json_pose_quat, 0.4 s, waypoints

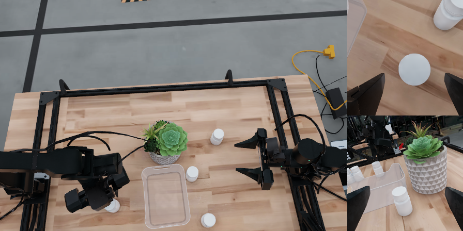R 30 -219 160, 13 98 -14, 96 -16 -24, 80. L -59 199 93, -38 -17 -91, -42 91 1, 61. Camera -170 -5 962, 40 -3 -91, -7 -100 0
{"right": {"position": [0.030, -0.219, 0.160], "rotation": [0.490, -0.625, -0.425, -0.434], "gripper": 0.080}, "left": {"position": [-0.059, 0.199, 0.093], "rotation": [0.208, 0.210, -0.954, 0.043], "gripper": 0.061}}

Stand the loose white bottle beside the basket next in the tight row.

{"right": {"rotation": [0.490, -0.626, -0.424, -0.434]}, "left": {"position": [-0.069, 0.196, 0.065], "rotation": [0.208, 0.211, -0.954, 0.044], "gripper": 0.050}}
